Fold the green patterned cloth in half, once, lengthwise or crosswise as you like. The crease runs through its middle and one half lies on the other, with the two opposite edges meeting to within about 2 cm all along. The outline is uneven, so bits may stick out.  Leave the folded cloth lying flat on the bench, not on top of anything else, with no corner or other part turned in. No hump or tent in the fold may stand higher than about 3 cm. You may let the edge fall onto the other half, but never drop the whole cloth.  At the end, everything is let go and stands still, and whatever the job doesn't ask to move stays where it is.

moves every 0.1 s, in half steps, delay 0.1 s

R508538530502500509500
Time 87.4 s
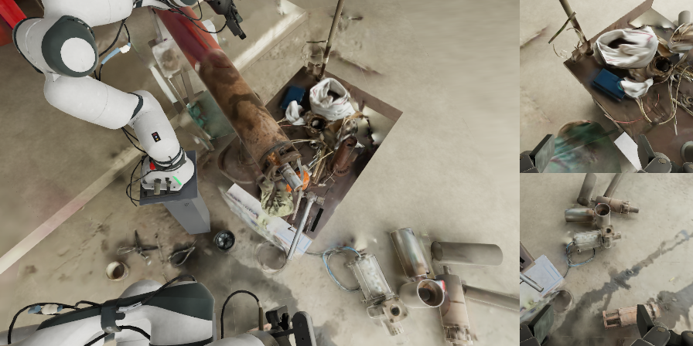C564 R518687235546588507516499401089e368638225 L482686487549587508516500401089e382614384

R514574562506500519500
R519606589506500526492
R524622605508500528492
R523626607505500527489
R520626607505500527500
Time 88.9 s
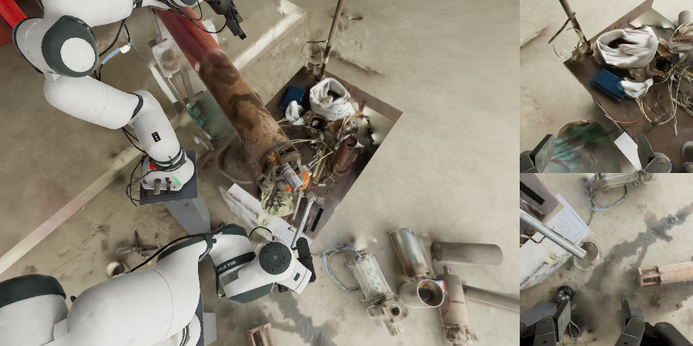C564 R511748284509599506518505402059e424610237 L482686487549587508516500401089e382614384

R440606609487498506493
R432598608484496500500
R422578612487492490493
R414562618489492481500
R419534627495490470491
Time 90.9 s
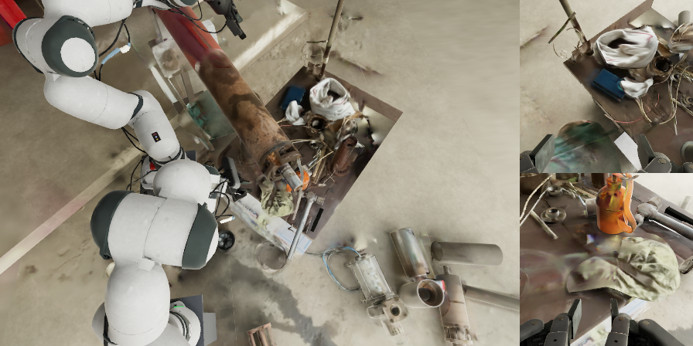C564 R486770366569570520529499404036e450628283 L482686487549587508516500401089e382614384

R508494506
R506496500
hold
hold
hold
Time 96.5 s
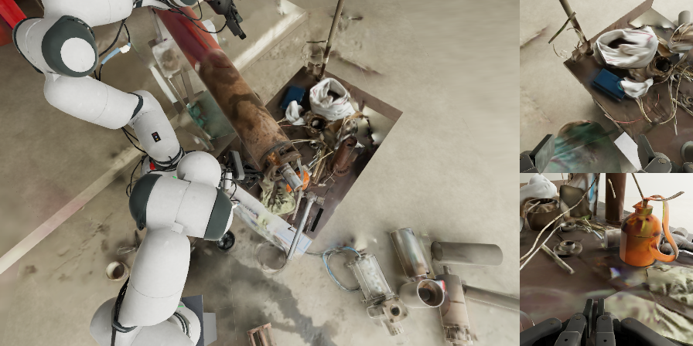C564 R500778383586545523526500403009e454648301 L482686487549587508516500401089e382614384

R464400501505482485492
R470384502506484482492
R476378500506486479492
R484380500507488478492
R487386500506490479492
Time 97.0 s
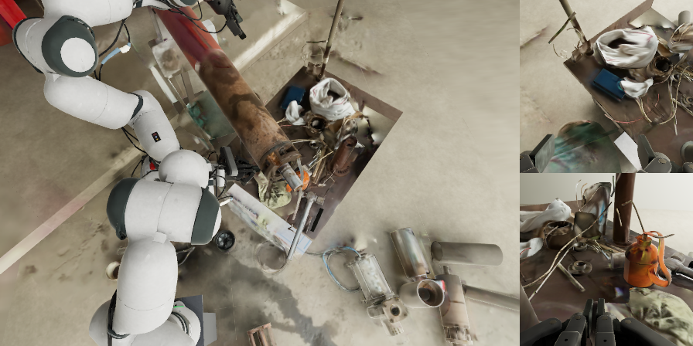C564 R495762383587539529532500405009e449639295 L482686487549587508516500401089e382614384

R491420502505492485492
R494450502504494489492e497482481
R495474504502496490492
R497486505502496493492
R499490508502496493492
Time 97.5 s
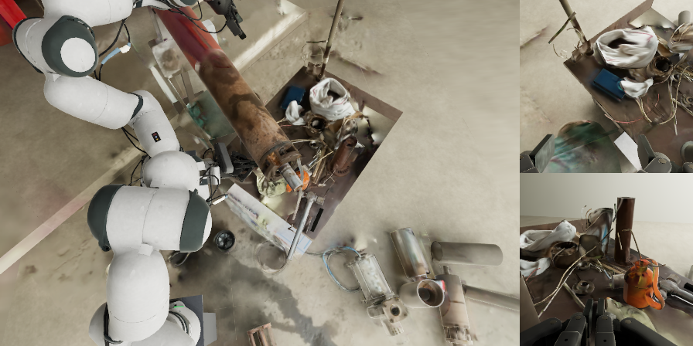C564 R494751382589533532534500406009e446632290 L482686487549587508516500401089e382614384

R501490510502496496492
R501494510
R501496507
R501500504
hold
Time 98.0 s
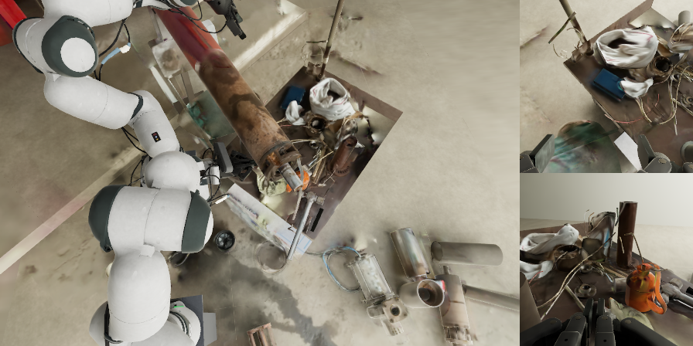C564 R494750383589532534535500406009e447632289 L482686487549587508516500401089e382614384

R498504501
R498504501
R498504501
hold
hold
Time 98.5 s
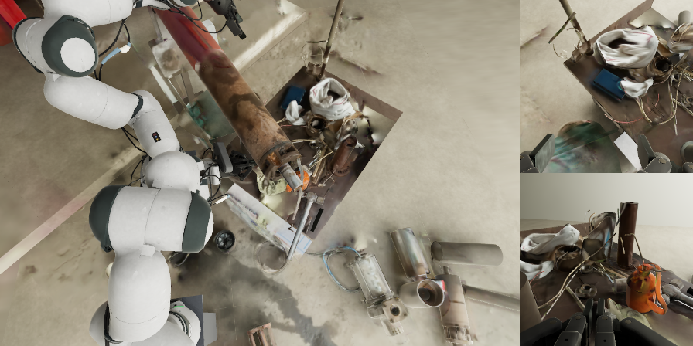C564 R494750383589531534536500407009e447632289 L482686487549587508516500401089e382614384

hold
hold
hold
hold
R515498490500488500492
R530496480500476503492
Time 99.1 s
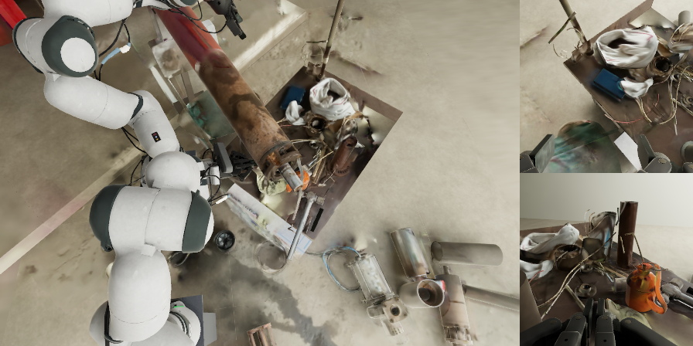C564 R494750383589531534536500407009e447632290 L482686487549587508516500401089e382614384

R544500462498468507492
R551498446498464510492
R550496436496464514492
R543496434495462515492
R536500435496466514492
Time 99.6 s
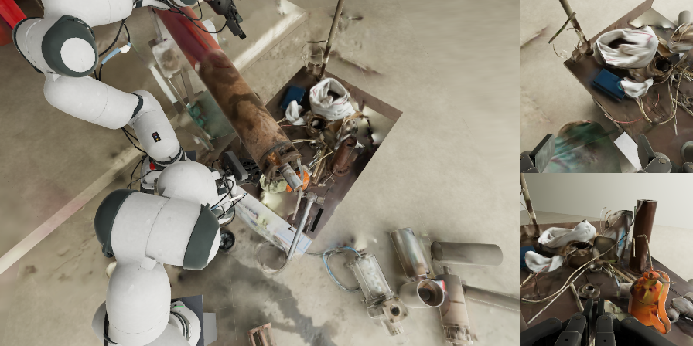C564 R503752380579533552556498417009e452629283 L482686487549587508516500401089e382614384

R532504433495470512492e524468435
R527514433495478512492e527476443
R525520431492484515492
R519526436493492514492
R513524444496498514492
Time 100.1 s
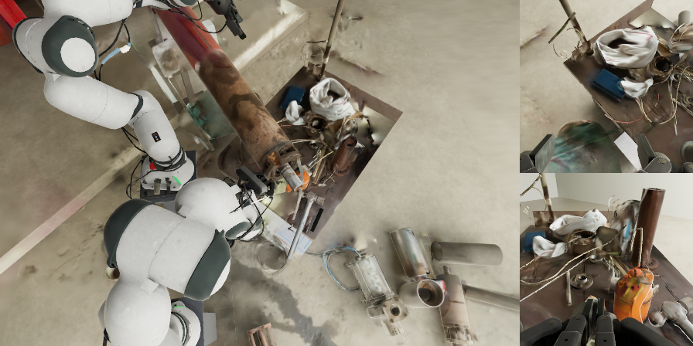C564 R512756370567539563569497428009e458625274 L482686487549587508516500401089e382614384

R504520455499502511492e522496473
R499520464499502508492e526500475
R500520469499504508492
R502522472
R502522477
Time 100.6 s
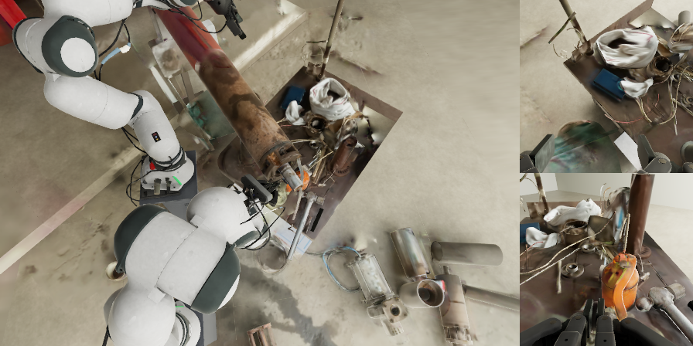C564 R514759363566543562569500428009e463625271 L482686487549587508516500401089e382614384

R500520479e532510486
R499520480e537512482
R502522477
R503520479
R498516486
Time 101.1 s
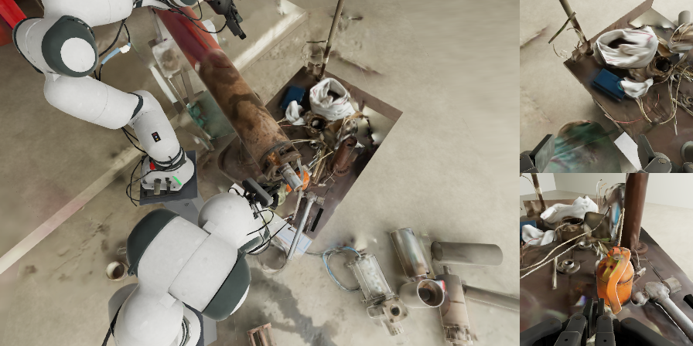C564 R514762361566543562568500427009e467627269 L482686487549587508516500401089e382614384

R495510491
R494504492
R496504493
R498504491
R499504490
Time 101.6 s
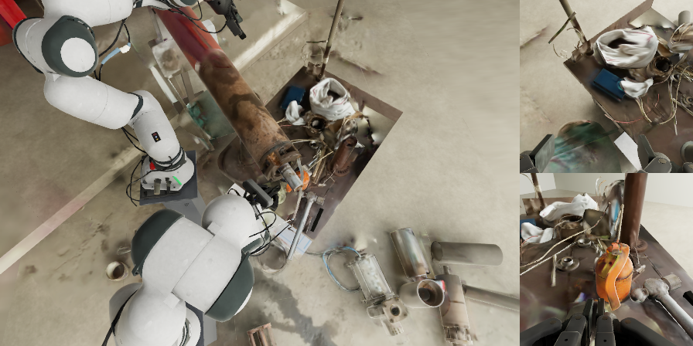C564 R514763361566544562569500427009e468628269 L482686487549587508516500401089e382614384

R501502492
R500500494
hold
hold
hold
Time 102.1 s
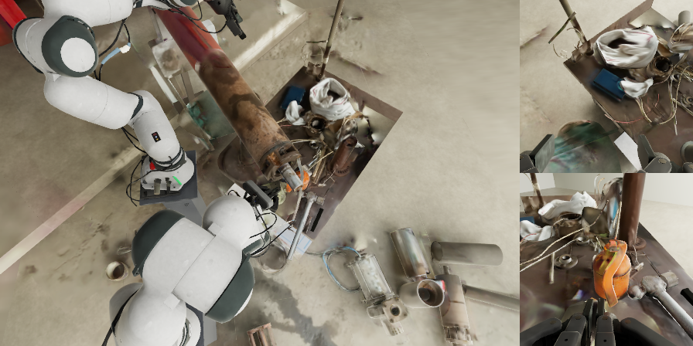C564 R514763360566544561568500427009e469628268 L482686487549587508516500401089e382614384

hold
R502512493498502501492
R505526488497504503492
R507534484495506504492
R508534485495506504492e543524489
R510536487495506504492e549528484
R511534488497506505492
R509534489497506505492
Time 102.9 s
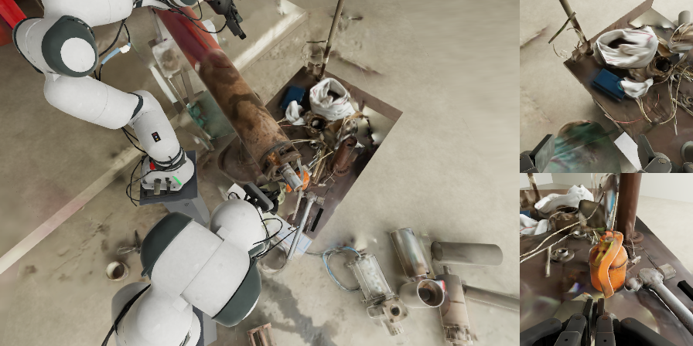C564 R514767357565547560567500426009e472629267 L482686487549587508516500401089e382614384

R506530495497504505492
R506528500e542528488
R505526503497504503492e545530485
R508524503
R508522503
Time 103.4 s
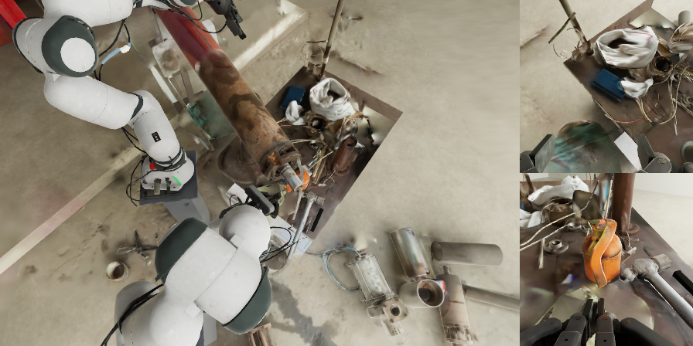C564 R515770355565549558566499425009e477632265 L482686487549587508516500401089e382614384

R507518505
R504512507
R504510507
R502508506
R503508503
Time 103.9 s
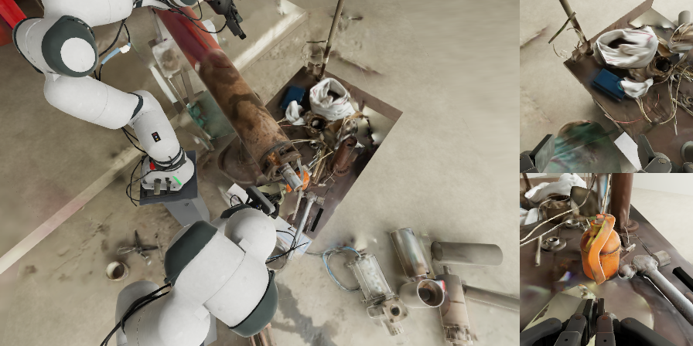C564 R516772355566549557566499425009e480634264 L482686487549587508516500401089e382614384

R503506500
hold
hold
hold
hold
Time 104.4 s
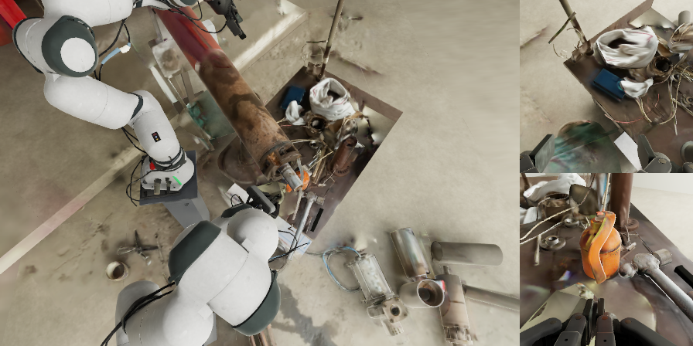C564 R516773356566550557565500424009e481635264 L482686487549587508516500401089e382614384

hold
hold
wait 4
R500498500500500500519
R500498500500500500519
R500496500500500500518
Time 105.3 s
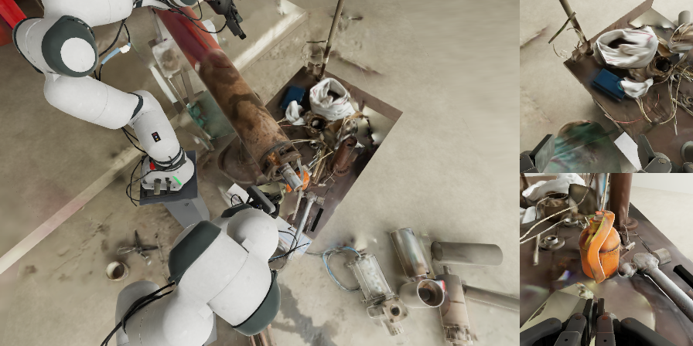C564 R516773356566550556565500424014e481635264 L482686487549587508516500401089e382614384

R500496500500498500509
hold
hold
hold
hold
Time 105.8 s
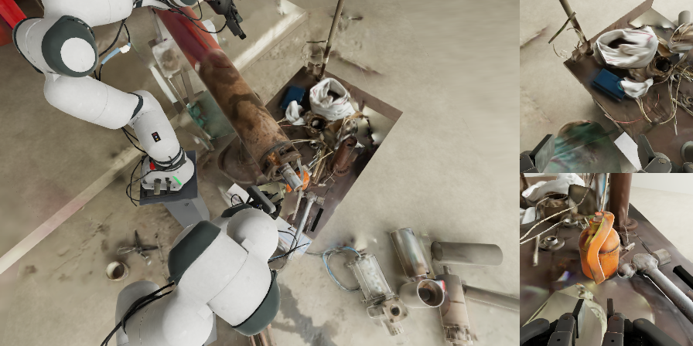C564 R516773356566550556565499424028e481635264 L482686487549587508516500401089e382614384

hold
R496502498
R496502498
R486484496494500508509
R477466491487504516509
R457452490483508523507
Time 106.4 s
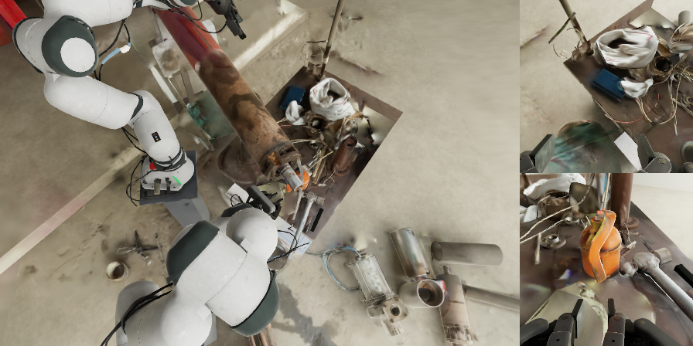C564 R515773355565551556566500424029e481635264 L482686487549587508516500401089e382614384

R445442494483510523500e432440476
R448448497486508517500e441450480
R451464492488508513500
R456482485489508512500
R462492483489508512500
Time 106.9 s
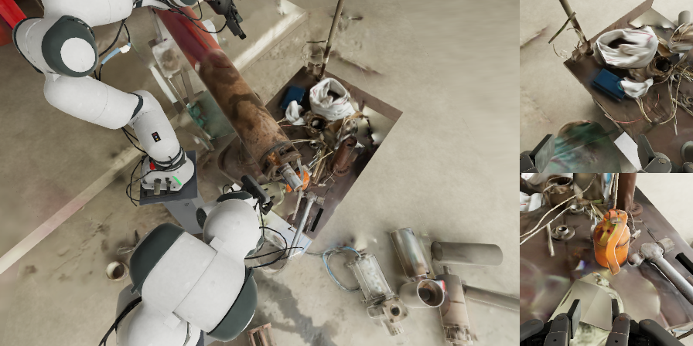C564 R505765355559565548562501422037e470625262 L482686487549587508516500401089e382614384

R467494486492506509500
R472494489492506506500
R477494491494506505500
R479494494494504505500
R478494495495504504500
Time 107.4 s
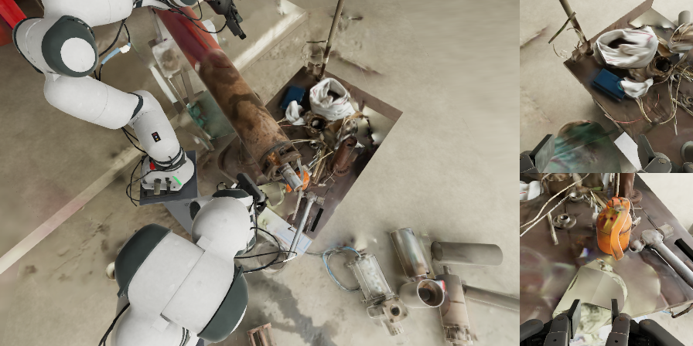C564 R500764354556571543560500420037e466623261 L482686487549587508516500401089e382614384

R479494497495504504500
R482494497495504504500
R487496498
R493496498
R496498495
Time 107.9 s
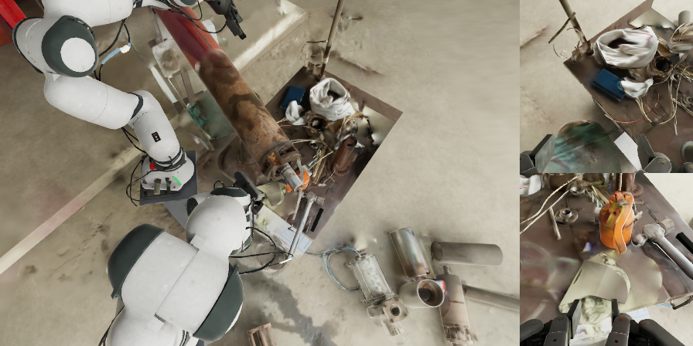C564 R497764354555573541559500420037e464622261 L482686487549587508516500401089e382614384

R496498495
R497498497
hold
hold
hold
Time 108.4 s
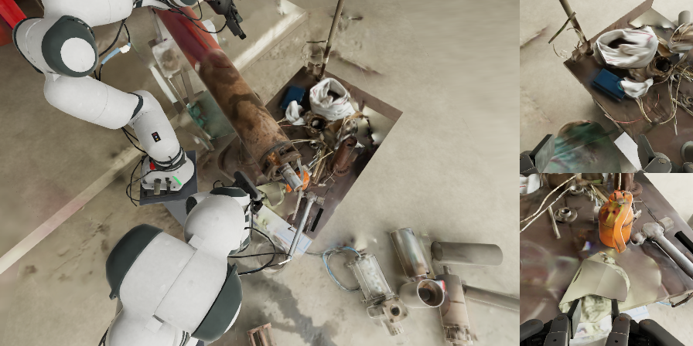C564 R496764353555573540559500419037e463622261 L482686487549587508516500401089e382614384

hold
hold
hold
hold
hold
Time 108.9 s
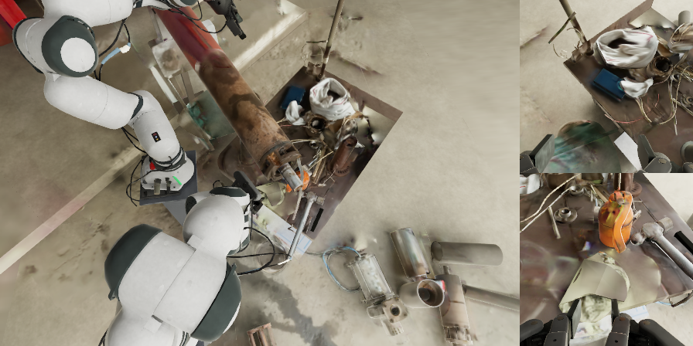C564 R496763353555573540559500419037e463622261 L482686487549587508516500401089e382614384

hold
hold
hold
hold
hold
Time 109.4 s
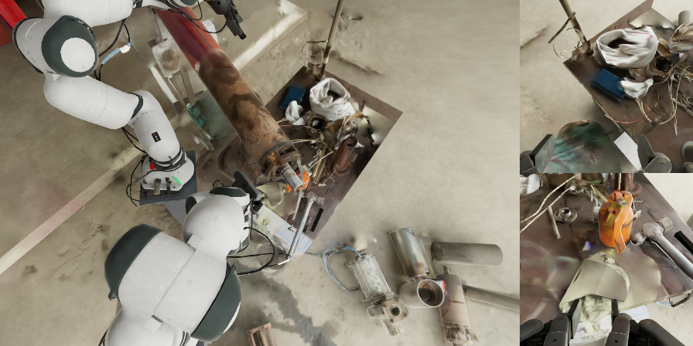C564 R496763353555573540559500419037e463622261 L482686487549587508516500401089e382614384

hold
hold
hold
hold
hold
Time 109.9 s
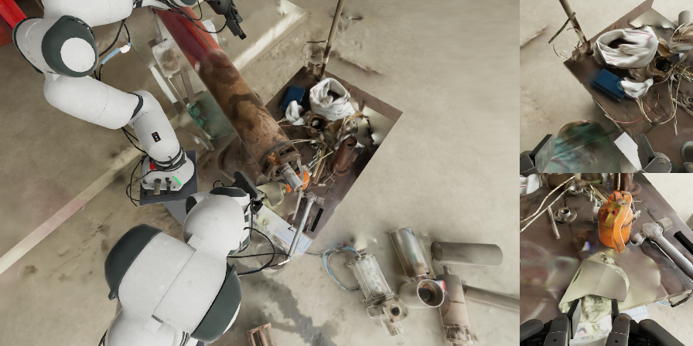C564 R496763353555573540559500419037e463622261 L482686487549587508516500401089e382614384

done
